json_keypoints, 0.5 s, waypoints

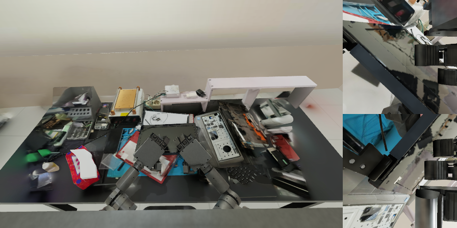R 448 -88 77, 58 0 -82, -80 -18 -57, 24, tips -61 -73 132, -68 -113 134, -35 -109 117, -6 -90 64. L 459 66 66, 45 6 -89, 87 -24 43, 26, tips -58 85 126, -67 141 126, -23 106 100, -11 105 32. Base. Camera 59 -2 748, 69 -1 -73, -1 -100 1
{"right": {"points": [378.7, -88.2, 174.4, 465.8, -83.7, 89.1, 430.5, -91.5, 64.0], "thumb": [-60.7, -73.0, 131.9], "index": [-67.8, -112.5, 134.1], "middle": [-35.4, -109.4, 116.8], "ring": [-5.6, -90.0, 64.0]}, "left": {"points": [405.2, 57.9, 173.1, 479.4, 60.1, 76.1, 439.4, 71.1, 56.5], "thumb": [-57.9, 85.3, 125.9], "index": [-66.9, 140.6, 126.3], "middle": [-23.3, 105.8, 99.6], "ring": [-11.1, 104.8, 32.4]}, "base": [0.0, 0.0, 0.000]}

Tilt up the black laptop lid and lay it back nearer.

{"right": {"points": [380.5, -87.8, 179.5, 463.7, -84.2, 91.2, 434.5, -90.6, 70.8], "thumb": [-61.3, -72.7, 132.4], "index": [-68.1, -113.2, 134.5], "middle": [-33.6, -103.5, 110.2], "ring": [-5.6, -90.0, 63.9]}, "left": {"points": [405.7, 59.3, 175.8, 476.8, 61.7, 77.1, 442.1, 71.1, 60.4], "thumb": [-58.0, 85.4, 125.9], "index": [-67.1, 141.2, 126.5], "middle": [-23.6, 107.2, 100.9], "ring": [-11.1, 104.8, 32.2]}}
